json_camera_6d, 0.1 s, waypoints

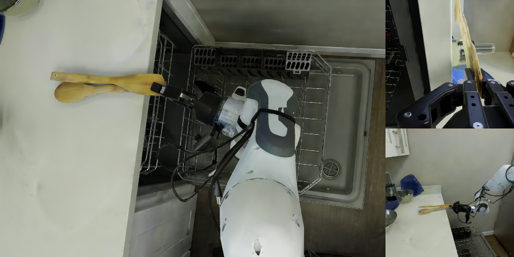R -84 -97 895, -90 -37 23, -21 -9 -97, 11. Camera 856, -25 -9 -96
{"arm": {"position": [-0.084, -0.097, 0.895], "rotation": [-0.379, 0.925, -0.008, -0.209, -0.094, -0.973], "gripper": 0.011}}

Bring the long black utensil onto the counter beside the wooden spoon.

{"arm": {"position": [-0.087, -0.107, 0.913], "rotation": [-0.397, 0.918, 0.014, -0.213, -0.077, -0.974], "gripper": 0.000}}
